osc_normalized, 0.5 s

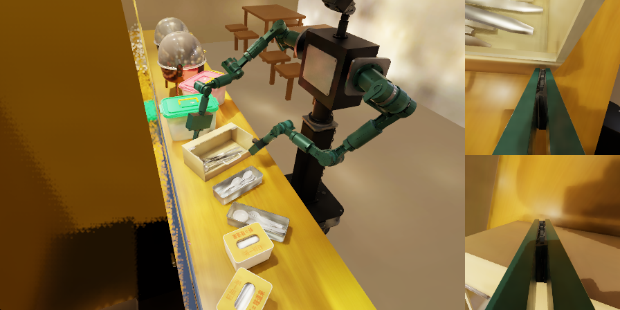R 638 -194 115, 33 9 -94, -83 -44 -33, 0. L 313 -67 47, 16 -55 -82, -90 -42 11, 0. Camera 802 1058 1012, -23 -74 -63, -95 30 0

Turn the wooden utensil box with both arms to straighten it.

[0.020, 0.042, 0.019, 0.019, -0.013, 0.069, 1.00, -0.013, -0.045, 0.011, -0.010, 0.027, 0.066, 1.00]
